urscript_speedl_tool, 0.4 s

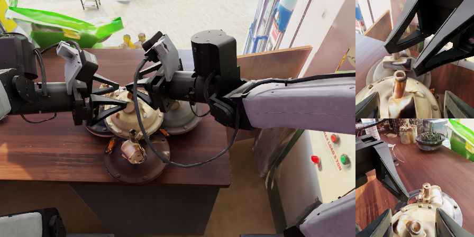R -86 349 378, -90 24 37, 39 6 92, 41. L -131 367 356, 87 33 37, 41 -3 -91, 60. Camera 556, 0 78 62, 100 0 0

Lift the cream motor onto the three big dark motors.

speedl(in_tool([0.057, -0.001, -0.112, -0.01, 0.00, 0.02]), a=5) # right
rq_move(145) # right
speedl(in_tool([0.056, 0.006, -0.121, 0.19, 0.02, -0.08]), a=5) # left
rq_move(100) # left
